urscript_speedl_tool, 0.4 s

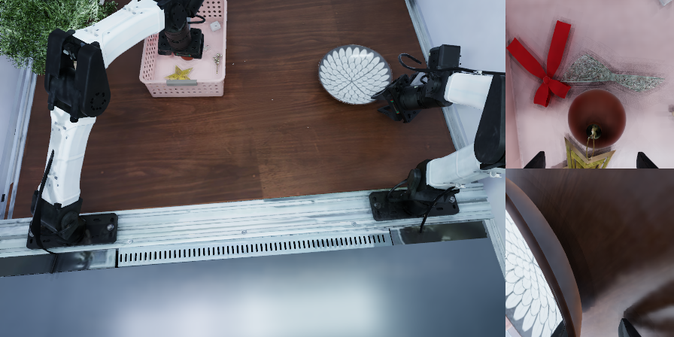R 321 816 531, -47 79 40, 53 61 -59, 34. L -197 786 677, -8 94 34, 99 10 -6, 65. Camera 843, -1 92 39, 100 1 0

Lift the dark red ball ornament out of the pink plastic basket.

speedl(in_tool([-0.003, 0.001, -0.046, -0.02, 0.00, 0.00]), a=5) # right
rq_move(163) # right
speedl(in_tool([0.000, 0.000, 0.065, 0.00, 0.01, 0.00]), a=5) # left
rq_move(78) # left
